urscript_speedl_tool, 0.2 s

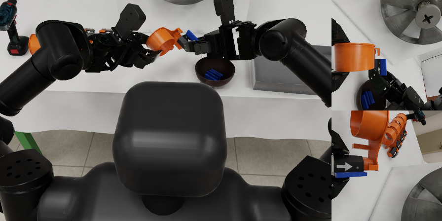R 73 562 804, -67 43 60, 71 15 69, 38. L -48 535 755, 60 38 70, 61 36 -71, 47. Camera 685, -1 74 68, 100 2 0

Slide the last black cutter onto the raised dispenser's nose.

speedl(in_tool([0.015, -0.001, 0.015, 0.00, 0.00, 0.00]), a=5) # right
rq_move(255) # right
speedl(in_tool([0.000, 0.000, 0.000, 0.00, 0.00, 0.00]), a=5) # left
rq_move(254) # left
